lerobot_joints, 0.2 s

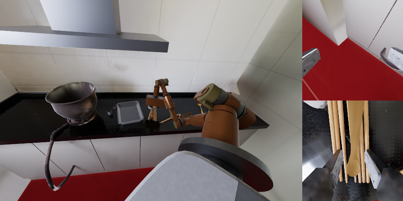R joints 124 -69 -54 -87 11 126 36, 538 -608 47, 0 0 -100, -83 -55 0, 26. L joints 71 99 -94 -83 10 44 -17, 667 448 -88, 76 -2 -65, 1 -100 3, 84. Base. Head -47 38. Camera 101 -40 681, 52 -61 -59, -72 -69 7
{"right_j1.pos": 123.5, "right_j2.pos": -69.4, "right_j3.pos": -54.3, "right_j4.pos": -87.2, "right_j5.pos": 11.1, "right_j6.pos": 125.9, "right_j7.pos": 35.8, "right_grip.pos": 31, "left_j1.pos": 71.1, "left_j2.pos": 99.1, "left_j3.pos": -94.5, "left_j4.pos": -82.5, "left_j5.pos": 9.8, "left_j6.pos": 44.4, "left_j7.pos": -17.1, "left_grip.pos": 100, "forward.pos": 0.0, "left.pos": 0.0, "turn_left.pos": 0.0, "pan.pos": -46.7, "tilt.pos": 37.8}

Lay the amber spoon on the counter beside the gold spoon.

{"right_j1.pos": 123.7, "right_j2.pos": -69.9, "right_j3.pos": -54.7, "right_j4.pos": -87.1, "right_j5.pos": 11.0, "right_j6.pos": 125.6, "right_j7.pos": 36.0, "right_grip.pos": 31, "left_j1.pos": 71.1, "left_j2.pos": 99.1, "left_j3.pos": -94.5, "left_j4.pos": -82.5, "left_j5.pos": 9.8, "left_j6.pos": 44.4, "left_j7.pos": -17.1, "left_grip.pos": 100, "forward.pos": 0.0, "left.pos": 0.0, "turn_left.pos": 0.0, "pan.pos": -46.7, "tilt.pos": 37.8}
